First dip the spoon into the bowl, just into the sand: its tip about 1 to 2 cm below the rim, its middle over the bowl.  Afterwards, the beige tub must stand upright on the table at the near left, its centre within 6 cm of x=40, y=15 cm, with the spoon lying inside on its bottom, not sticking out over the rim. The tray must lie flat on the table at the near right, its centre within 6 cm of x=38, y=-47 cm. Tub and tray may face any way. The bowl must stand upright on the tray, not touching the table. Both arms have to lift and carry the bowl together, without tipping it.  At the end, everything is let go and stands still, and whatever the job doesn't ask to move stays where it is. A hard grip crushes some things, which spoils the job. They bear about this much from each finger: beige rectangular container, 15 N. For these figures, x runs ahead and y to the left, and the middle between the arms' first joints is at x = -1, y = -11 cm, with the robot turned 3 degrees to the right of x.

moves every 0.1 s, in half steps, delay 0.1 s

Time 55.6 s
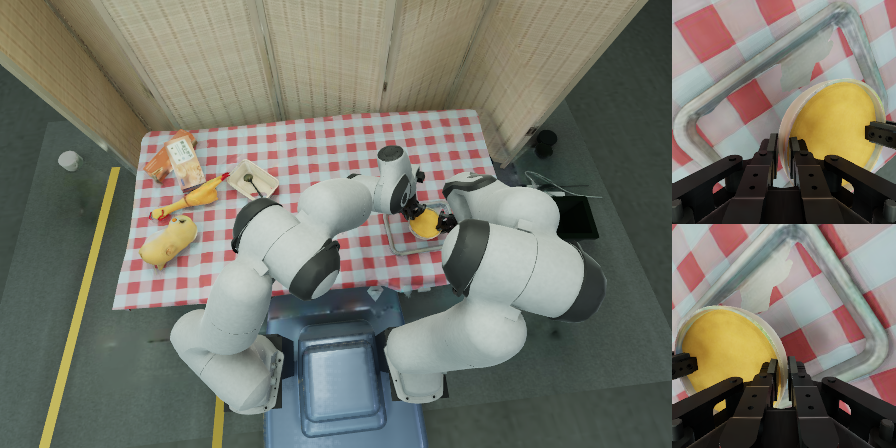C569 R589770351466593513584536459008e570623280 L565768361533593485586464463010e479648295

R499518513507494500492 L501532514
R499518513507494500492 L501534514
R499518513507494500492 L501534514
R499514513507494500492 L501528514
R499508513507494500492 L502524515
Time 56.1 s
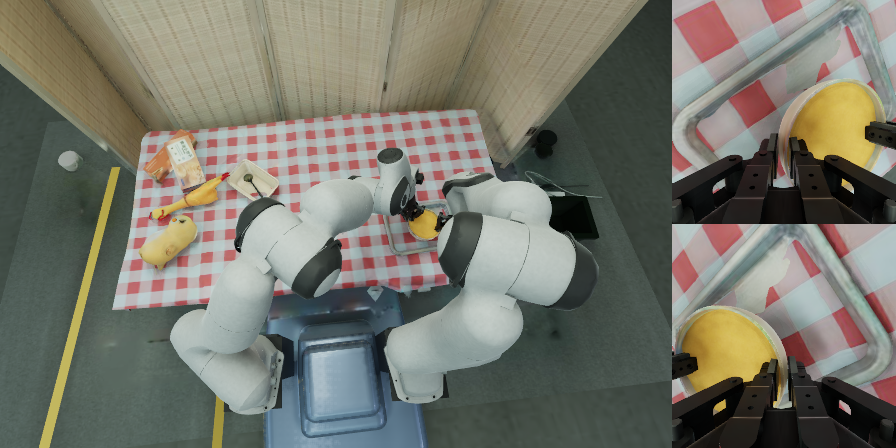C569 R589773351465593513584537459008e569624283 L565772361533593485586464464010e479650296

R500502512507494500492 L503518514
R500500512507494500492 L503516514
R498500511507494500492 L502514513
R498500511507494500492 L502514513
R499500509507494500492 L502514513
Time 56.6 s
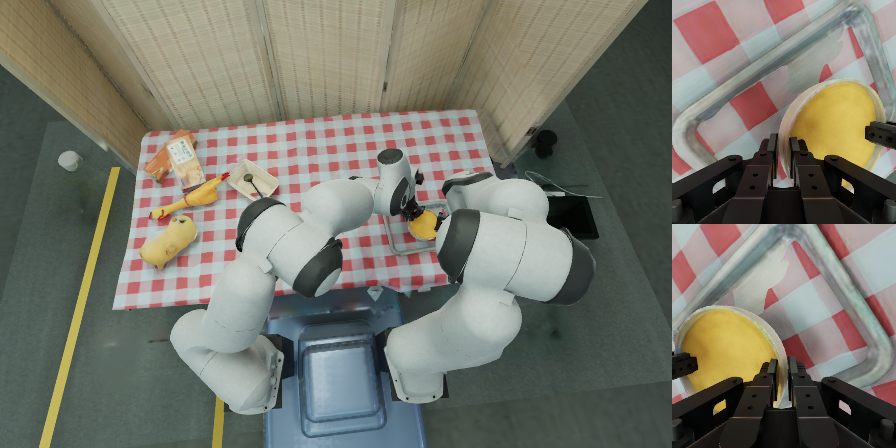C569 R589774352465593514584537461008e569625285 L565772362533593485586464464009e479650297

R499498506505496499492 L501512510
R498496503 L501510505
R499496502 L501508503
R498496499 L502506501
R498496499 L500504500
